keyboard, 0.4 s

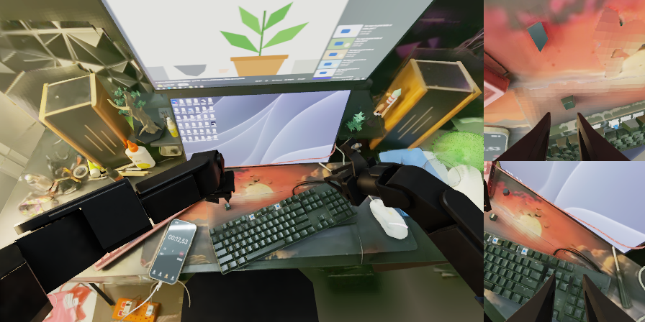R 227 492 246, -43 75 50, 75 0 66, 28. L -62 613 232, 15 97 -17, 99 -14 8, 28. Base. Camera 655, -1 86 51, 100 1 0

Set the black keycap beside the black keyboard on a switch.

R> z2 L> a5 r4 s8 i8 e13 l3
